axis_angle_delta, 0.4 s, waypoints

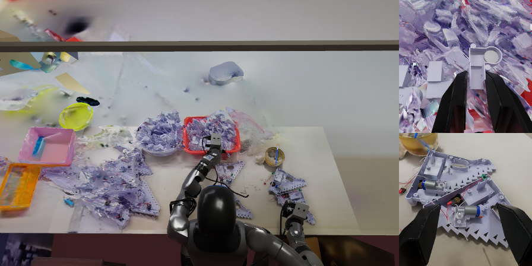R 164 -360 87, 85 -26 -46, -29 -96 1, 58. L 470 -8 91, 82 -9 -57, -9 -100 3, 17. Camera -120 45 1102, 54 3 -84, 5 -100 -1

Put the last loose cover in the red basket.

right position: 0.0 -0.1 0.0; rotation: 0.84 -0.25 0.48 0.3; gripper: 5.9
left position: 0.2 -0.2 0.4; rotation: 0.56 -0.55 -0.62 2.3; gripper: 3.1
